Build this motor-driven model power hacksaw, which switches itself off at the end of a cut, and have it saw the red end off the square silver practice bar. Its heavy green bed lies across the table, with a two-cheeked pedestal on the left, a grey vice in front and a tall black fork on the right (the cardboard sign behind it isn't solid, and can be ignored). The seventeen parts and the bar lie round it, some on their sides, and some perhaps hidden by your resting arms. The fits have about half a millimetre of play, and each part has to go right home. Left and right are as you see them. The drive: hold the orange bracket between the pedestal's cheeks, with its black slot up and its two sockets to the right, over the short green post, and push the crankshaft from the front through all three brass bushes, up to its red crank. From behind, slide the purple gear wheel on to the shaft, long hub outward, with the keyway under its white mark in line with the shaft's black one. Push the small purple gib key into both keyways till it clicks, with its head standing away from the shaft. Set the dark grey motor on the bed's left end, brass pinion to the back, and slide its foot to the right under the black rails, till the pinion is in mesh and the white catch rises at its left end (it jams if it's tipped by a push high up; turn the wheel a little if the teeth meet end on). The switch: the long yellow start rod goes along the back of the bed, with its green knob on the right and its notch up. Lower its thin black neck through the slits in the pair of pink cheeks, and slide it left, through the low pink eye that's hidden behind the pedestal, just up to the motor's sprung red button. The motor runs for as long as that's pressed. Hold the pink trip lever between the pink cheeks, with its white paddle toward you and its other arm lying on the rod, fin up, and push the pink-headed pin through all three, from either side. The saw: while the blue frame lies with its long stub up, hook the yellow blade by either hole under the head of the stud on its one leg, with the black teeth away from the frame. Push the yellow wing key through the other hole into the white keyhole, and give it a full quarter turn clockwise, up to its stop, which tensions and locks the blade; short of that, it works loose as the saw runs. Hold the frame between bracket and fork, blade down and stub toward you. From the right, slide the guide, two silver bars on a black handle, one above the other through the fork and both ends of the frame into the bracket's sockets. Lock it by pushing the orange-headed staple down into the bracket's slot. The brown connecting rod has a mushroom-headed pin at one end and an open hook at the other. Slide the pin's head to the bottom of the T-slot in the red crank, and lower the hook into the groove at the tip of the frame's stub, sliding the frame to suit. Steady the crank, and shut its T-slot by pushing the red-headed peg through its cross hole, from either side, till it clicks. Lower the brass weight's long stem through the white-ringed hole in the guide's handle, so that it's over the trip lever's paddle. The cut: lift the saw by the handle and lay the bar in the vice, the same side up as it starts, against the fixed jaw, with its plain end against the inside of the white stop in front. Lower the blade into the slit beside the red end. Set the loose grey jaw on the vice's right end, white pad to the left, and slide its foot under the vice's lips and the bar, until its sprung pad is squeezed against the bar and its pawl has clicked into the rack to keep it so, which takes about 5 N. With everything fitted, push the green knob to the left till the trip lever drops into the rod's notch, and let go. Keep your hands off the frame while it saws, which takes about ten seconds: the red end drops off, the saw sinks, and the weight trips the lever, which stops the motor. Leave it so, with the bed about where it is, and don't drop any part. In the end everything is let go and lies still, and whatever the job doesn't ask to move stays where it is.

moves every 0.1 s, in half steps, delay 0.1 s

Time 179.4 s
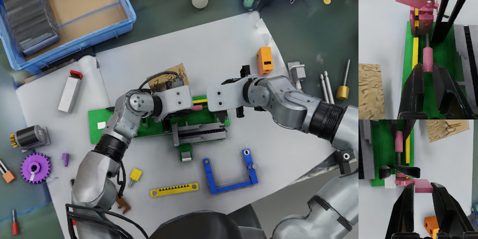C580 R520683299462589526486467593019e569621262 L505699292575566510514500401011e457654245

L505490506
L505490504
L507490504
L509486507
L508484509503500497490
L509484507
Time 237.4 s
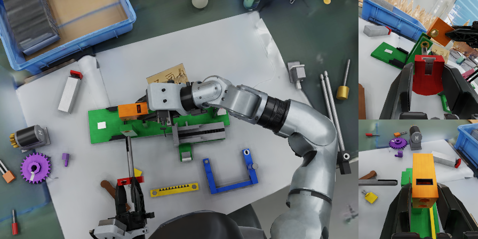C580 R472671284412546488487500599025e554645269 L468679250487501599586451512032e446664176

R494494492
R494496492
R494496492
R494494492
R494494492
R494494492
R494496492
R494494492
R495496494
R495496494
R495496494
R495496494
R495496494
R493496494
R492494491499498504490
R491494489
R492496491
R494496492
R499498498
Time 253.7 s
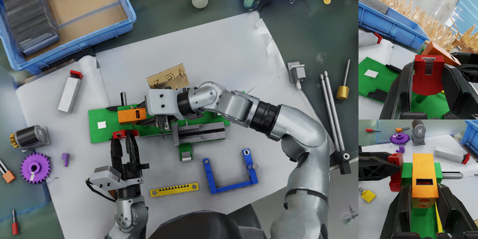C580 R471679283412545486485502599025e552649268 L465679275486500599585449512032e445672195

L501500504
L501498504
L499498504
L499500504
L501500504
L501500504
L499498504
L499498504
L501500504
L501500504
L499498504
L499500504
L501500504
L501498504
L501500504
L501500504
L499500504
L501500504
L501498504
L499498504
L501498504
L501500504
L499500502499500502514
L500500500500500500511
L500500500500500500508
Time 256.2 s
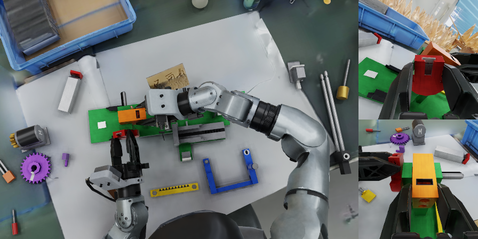C580 R471679283412545486485502599025e552649268 L465678276487500599585449512042e445672195

hold
hold
L498504501
hold
hold
L498504499
L498502501
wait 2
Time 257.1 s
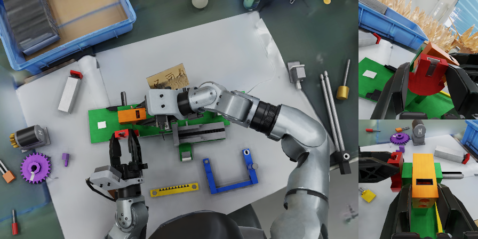C580 R471679283412545486485502599025e552649268 L465678276486500599585449512042e445672195

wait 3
R502500501500500500514
R501500502500500500511
R502500501500500500508
R502504499
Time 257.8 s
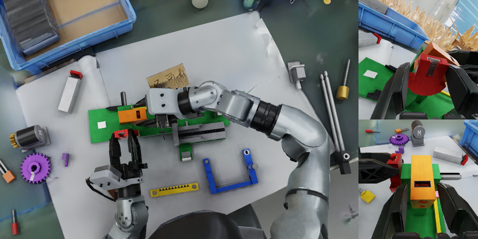C580 R471679284411545487486501599035e553649268 L465678276486500599585449512042e445672195

R501504498
R501504496
R499504496
R499504496
R501504496
R501504496
R499504496
R499504496
R499504496
R499504496
R499504496
R501504496
R501504498
R501504498
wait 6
R511498499 L501500488
R522492502 L503500476
R529486502 L506498466
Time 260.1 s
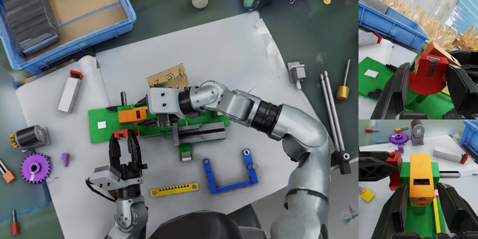C580 R473679284412546487486501599035e554649268 L465679274486501599585449513042e445672194

R516486501 L507498477
R515482500 L507494481501502502500
R518478501 L507494481501504504500
R524474503 L507492475498506506500
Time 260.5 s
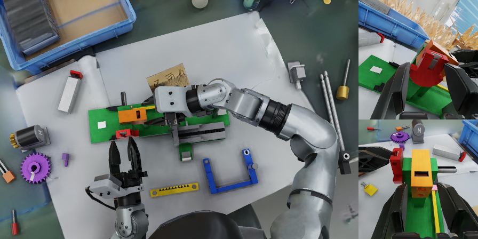C580 R476677284412546487485501599035e557647268 L465678271486500599586450512042e444671191

R524474503499502502500 L507492475499506504500
R524474503 L509492476499506504500
R522478502 L508492479499506504500
R519476506497504503500 L506494485500508506500
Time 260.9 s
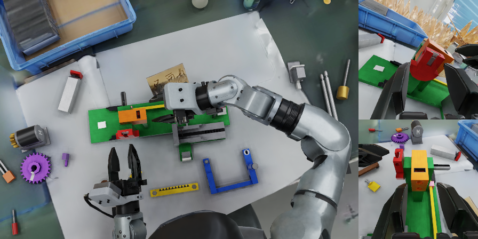C580 R480673285412546488486500599035e561644267 L465677267489501599588454510042e443668188

R519474507496506505500 L505498489500508506500
R520472510496506505500 L505500491498508508500
R520472510498506506500 L504502493498508508500
R520472510498506506500 L504502493498510508500
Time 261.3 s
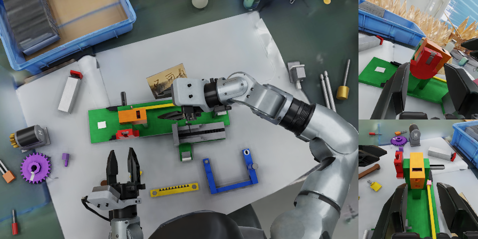C580 R484669286411544490489501599035e564642266 L465676266493501600590458507042e441665187

R520470510498506506500 L504504493496508507500
R519468512498506506500 L502504492496508507500
R514476508499506504500 L502502492497506503500
R516480511499508504500 L502506494496506505500
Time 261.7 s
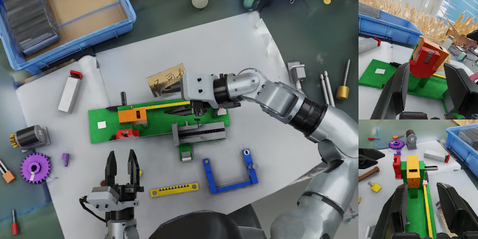C580 R487665288410542492492500600035e566640265 L466676265498501600593463502042e439662187

R518482516497512503500 L499506496496506507500
R522478523498516506500 L499506496495508509500
R523478521498516506500 L497506495495510509500
R523476521498516506500 L499504496495510509500
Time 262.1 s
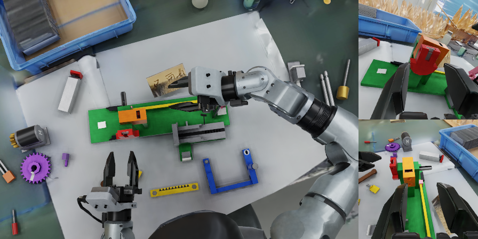C580 R491662291409541499499501600035e569639263 L465677264503504600595469498042e437659187

R521474521498514506500e513500489 L497504495497508510500
R515482515499510504500e509504492 L499502498498504506500
R518486518499512504500 L497506497496506507500
R521486523499516504500 L495508496495510511500
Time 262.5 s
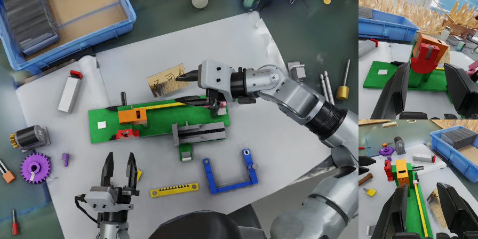C580 R493659293408539504505502600035e571638261 L465677264507505600596473495042e435656188

R526486526497520503500 L493510496494512515500
R526484526497522503500 L492510498494510513500
R523488521497518503500 L494508498495508511500
R523492521497518503500 L492510500495508511500
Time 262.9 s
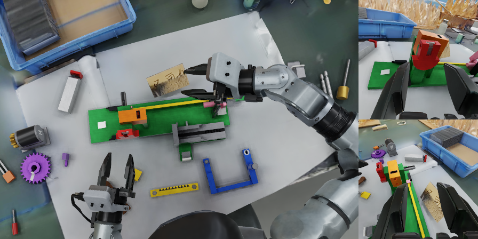C580 R497658297408538513515504599035e573637260 L464678263513508599597480489042e433652188

R525494522497520503500 L490512499492510514500
R528494525497524503500 L486514498491512516500
R528494525497524503500 L486514498491512516500
R528496525497522503500 L486514498491510516500
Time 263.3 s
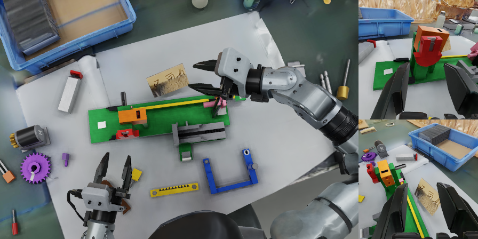C580 R501658301410538523527506596035e576636257 L463679263519514597598488482042e432648189

R529500523497522503500 L484514499489510516500
R531502523495524503500 L482516499489510516500
R531502521495524503500 L482516499489510516500
R529504521498522501500 L480516498489510516500
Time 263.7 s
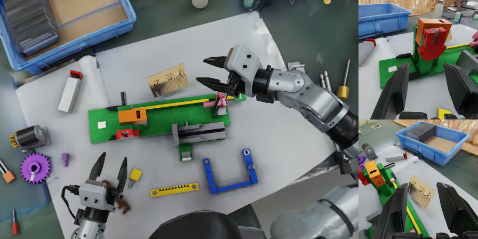C580 R506659304413538533539509592035e578635255 L461681263525521595597496476042e430643191

R528508518498522501500 L478514498489508516500
R528510518496522501500 L477514500489508516500
R530512519496522501500 L477514500490508514500
R525508515498516501500 L481512501491506510500
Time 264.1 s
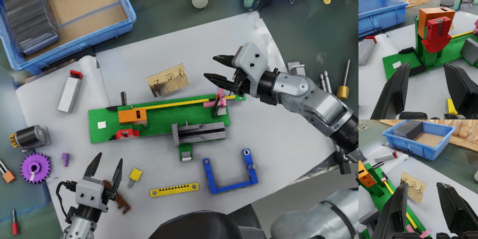C580 R511662307418539542550512586035e579635253 L458683262529529591595503469042e430639192

R521512512498514501500 L479512500491504510500
R521516512498514501500 L477512500490504512500
R523520513498516499500 L473512499490504514500
R523522513498516499500 L473512499490504512500
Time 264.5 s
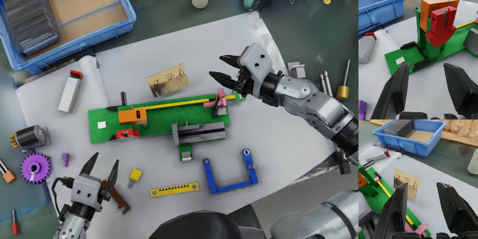C580 R514665308422540548556514581035e580636252 L456685262531536588593507465042e430636193

R522526510496516501500e505520491 L475512501490504512500
R519522507496514501500e504518493 L477510502491502510500
R516520509501510498500 L473510501490502512500
R514520510503508497500 L469510499488502511500
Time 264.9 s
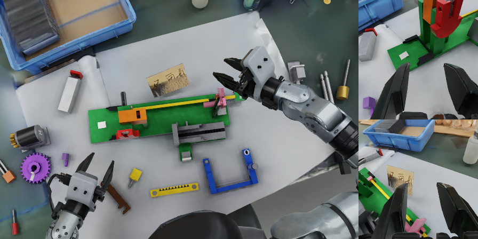C580 R516669309425541552563517576035e580638251 L453686262532542585592510461042e430633194

R512530508501506498500 L465510498488502513500
R515536506499506498500 L465510498486502513500
R515536506499506498500 L467510499488502513500
R511524505 L463510500486502513500
